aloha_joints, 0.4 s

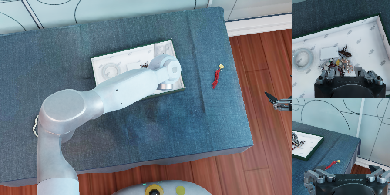R joints -85 55 72 107 14 -34 -56, 418 -449 231, 75 31 -59, 40 -92 2, 104. L joints -17 -90 79 -60 -141 22 -63, 576 -49 52, 32 11 -94, -12 -98 -16, 43. Camera 133 25 1274, 28 -4 -96, -14 -99 0
[-0.291, -1.570, 1.376, -1.042, -2.461, 0.392, -1.097, 0.41, -1.479, 0.952, 1.252, 1.861, 0.244, -0.596, -0.976, 1.00]

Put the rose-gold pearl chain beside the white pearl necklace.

[-0.278, -1.579, 1.375, -1.019, -2.451, 0.389, -1.091, 0.42, -1.479, 0.952, 1.252, 1.861, 0.244, -0.596, -0.976, 1.00]
